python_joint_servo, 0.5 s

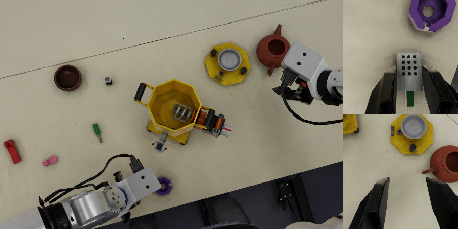R joints -50 -88 36 0 53 46 48, 306 -236 130, 41 41 -81, 71 -70 1, 41. L joints -72 75 -87 -44 -72 53 5, 161 113 16, 9 -28 -96, -96 -27 -1, 25. Camera 139 34 833, 21 -5 -98, -22 -97 0
right.servo_j([-0.865, -1.541, 0.635, -0.008, 0.932, 0.805, 0.832])
right.gripper.move(0.041)
left.servo_j([-1.252, 1.311, -1.525, -0.773, -1.254, 0.924, 0.081])
left.gripper.move(0.025)

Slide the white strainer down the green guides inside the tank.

right.servo_j([-0.937, -1.449, 0.645, -0.146, 0.871, 0.572, 1.099])
right.gripper.move(0.028)
left.servo_j([-1.192, 1.700, -1.517, -0.897, -0.887, 0.513, -0.266])
left.gripper.move(0.000)
